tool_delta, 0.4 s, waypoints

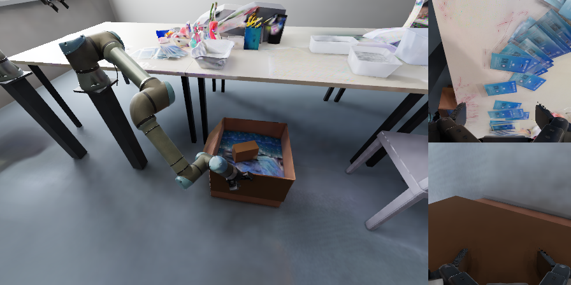R 160 891 535, 52 83 18, -85 52 7, 87. L -969 176 1376, 57 82 -8, 14 0 99, 87. Camera 450, -2 72 69, 100 2 0

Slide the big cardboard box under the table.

R487493500500499499501 L500500500500500500499
